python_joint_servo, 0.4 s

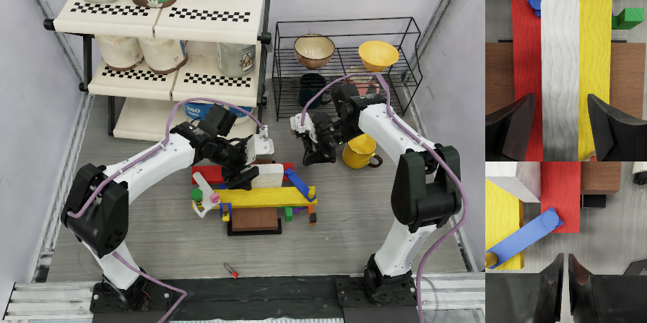R joints 10 101 79 -60 -43 -78, 324 -151 126, -1 71 -71, 100 1 0, 5. L joints -37 97 74 -35 34 42, 275 4 134, 1 -71 -70, -100 -2 0, 59. Camera -193 21 953, 53 0 -85, -2 -100 -1
right.servo_j([0.169, 1.764, 1.383, -1.051, -0.757, -1.353])
right.gripper.move(0.005)
left.servo_j([-0.648, 1.691, 1.286, -0.603, 0.591, 0.739])
left.gripper.move(0.059)

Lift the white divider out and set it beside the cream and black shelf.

left.gripper.move(0.000)
